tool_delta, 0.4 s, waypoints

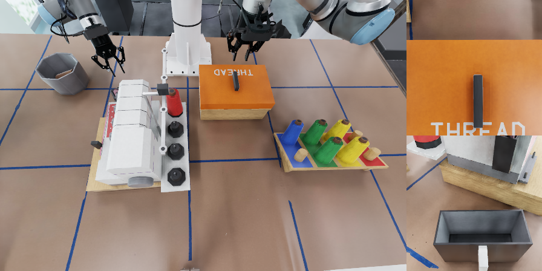R -356 593 579, 34 77 -54, -85 0 -53, 40. L 167 459 548, 0 100 0, -100 0 -4, 45. Camera 705, 4 91 42, 100 -5 0

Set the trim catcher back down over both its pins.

R502500523499500500500 L500500500500500500501
